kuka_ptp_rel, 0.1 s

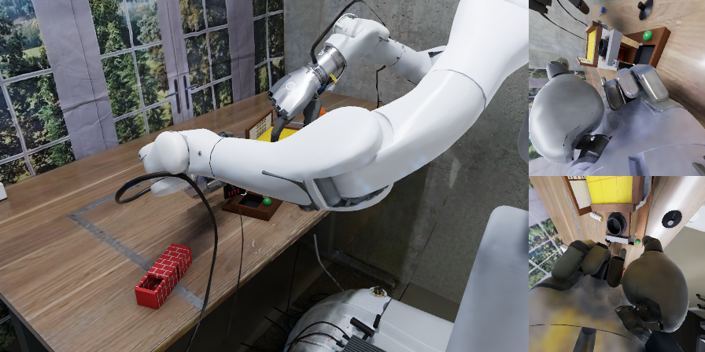R joints -23 -27 -50 -123 -55 18 59, 408 118 164, 25 -10 -96, -63 -77 -8, 39, tips -72 -136 230, -70 -187 230, -38 -144 129, -10 -143 128, 2 -156 117. L joints 38 56 23 -81 -48 31 -49, 508 214 152, -26 -96 6, 38 -16 -91, 70, tips -74 123 224, -74 207 224, -30 148 125, -9 148 127, 6 160 114. Camera -58 863 550, 51 -71 -48, -81 -58 0

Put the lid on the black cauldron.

R: PTP_REL {A1 -0.29, A2 -0.64, A3 -0.81, A4 -0.82, A5 -0.73, A6 1.08, A7 -0.43}
R: GRIP(35.2)
L: GRIP(72.7)
